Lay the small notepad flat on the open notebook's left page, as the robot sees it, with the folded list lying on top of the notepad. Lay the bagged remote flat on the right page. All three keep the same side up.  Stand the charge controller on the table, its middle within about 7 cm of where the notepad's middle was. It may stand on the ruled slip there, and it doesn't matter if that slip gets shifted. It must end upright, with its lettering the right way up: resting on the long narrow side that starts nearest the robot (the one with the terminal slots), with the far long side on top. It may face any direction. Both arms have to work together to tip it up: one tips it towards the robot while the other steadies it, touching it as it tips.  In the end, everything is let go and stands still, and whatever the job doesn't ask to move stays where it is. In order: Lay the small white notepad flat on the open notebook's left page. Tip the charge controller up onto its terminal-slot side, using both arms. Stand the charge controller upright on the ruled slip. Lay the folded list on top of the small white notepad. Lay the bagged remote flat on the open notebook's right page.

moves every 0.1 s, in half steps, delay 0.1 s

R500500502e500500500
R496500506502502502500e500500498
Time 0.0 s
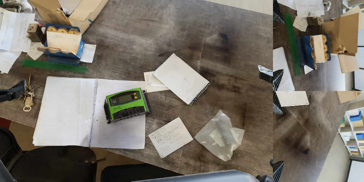C570 R615654337465558573590499544095e594644226 L394656324527558577594501467095e423644212

R491498512504504506500e500500496
R487500513504506510500e502500494
R485504515504506510500e502500490
R483506517503508512500e503500488
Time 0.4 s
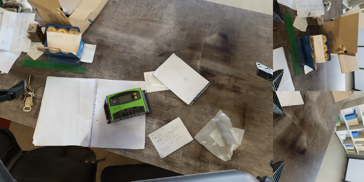C570 R613654340464553577592504540095e594645225 L394656324527558577594501467095e423644212

R479510517503510516500e503500488
R473516515501510518500e505502486
R469522511497510518500e505500486
R466528506493510518500e505500486
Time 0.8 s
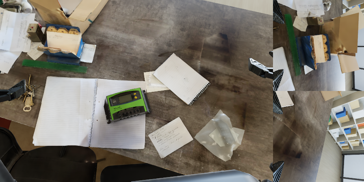C570 R607656344464547581593516533095e595645223 L394656324527558577594501467095e423644212

R460534500489510520500e505500486
R454540494485510519500e505500484
R451544486483508517500e505500482
R445546477481504515500e505500482
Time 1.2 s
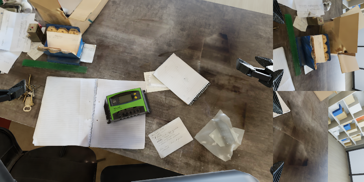C570 R596664343462550578591534522095e596645220 L394656324527558577594501467095e423644212

R441550469479502513500e505500482
R440548463479502511500e505500482
R440548455478500509500e505500482
R442546451478496507500e505498484
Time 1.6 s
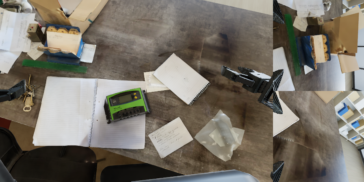C570 R583674336459558570588545515095e597645217 L394656324527558577594501467095e423644212

R446540450480494505500e505498488
R450534450480494503500e505498488
R456528452482494501500e504498490
R464522456486494501500e502500490
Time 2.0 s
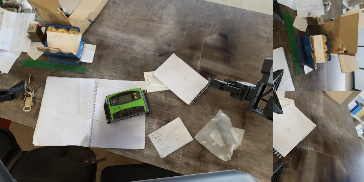C570 R574679327455565561586549513095e597645215 L394656324527558577594501467095e423644212

R470518463490494500500e502500490
R477514471492496500500e502500492
R487510481494496500500e502500496
R498506492e502500500
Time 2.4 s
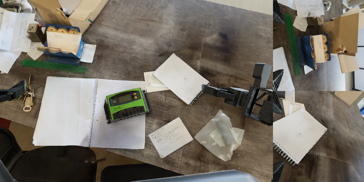C570 R569682321453568556586550512095e597645213 L394656324527558577594501467095e423644212

hold
hold
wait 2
L508500506e500500502
L527504521502506498500e502500510
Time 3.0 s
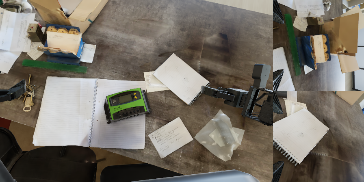C570 R570682321453568556586550512095e598644213 L395656324526559577594501467095e423644213

L560504543504512494500e505500520
L589508562504516490500e509500530
L621508576505522488500e510498540
L646508583507526488500e514496547
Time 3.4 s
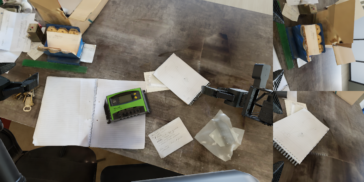C570 R570682321453568555586550513095e598644213 L411658336538554575590497457095e425644218

L672506584507530488500e516496553
L693506579505530486500e517492559
L707502571503532486500e519488563
L716504556503532488500e521486565
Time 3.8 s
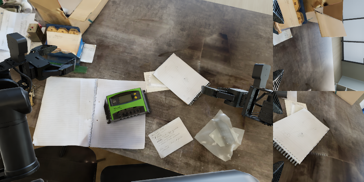C570 R570682321453568555586550513095e598644213 L455659353560546565577490437095e428642230

L718504540500532490500e523482563
L717512522496530492500e523480563
L706518507496528496500e523476563
L691528491494526500500e523474559
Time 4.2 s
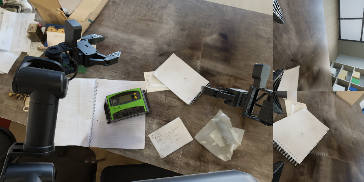C570 R570682321453568555586550513095e598644213 L498662357574543551562484423095e433638242

L669538478492522504500e522472555
L645546473490518508500e520472551
L620554467490514510500e520470547
L596558468491512512500e516472541
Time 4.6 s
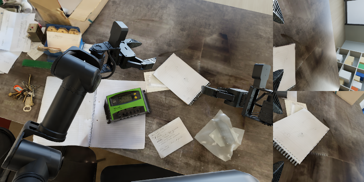C570 R570682321453568555586550513095e598644213 L524671352578548540555480419095e436633251

L569562469491508516500e516474537
L549558476493506516500e513476531
L533552479495504514500e511478527
L517544487495502512500e507482520
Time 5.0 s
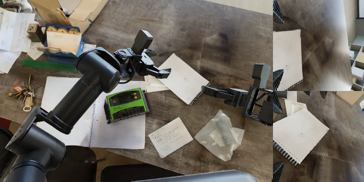C570 R570682321453568555586550513095e598644213 L535683347574558535553481418095e439629257

L508532490498502510500e505486514
L504518496e504492508
L504506498e502498504
hold
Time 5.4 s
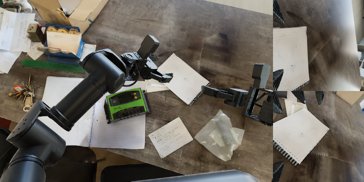C570 R570682321453568555586550513095e598644213 L536687346572561533553483417095e440627260

hold
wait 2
Re524490491
Re549476482
R506508494e561468479
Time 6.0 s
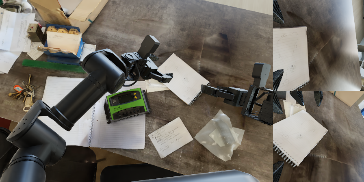C570 R569681322452567556585550513095e602642213 L536687346572561533553483417095e440627260

R506512492e563464481
R506512490e561460483
R504510490e561456487
R504510490e558452491
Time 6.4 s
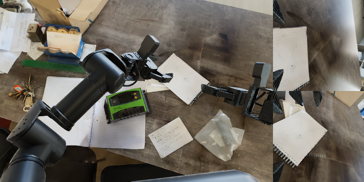C570 R569681322452567556585550513095e616633210 L536687346572561533553483417095e440627260

R506512492e556450495
R506512492e554448498
R504510492e550446502
R504510490e548444506
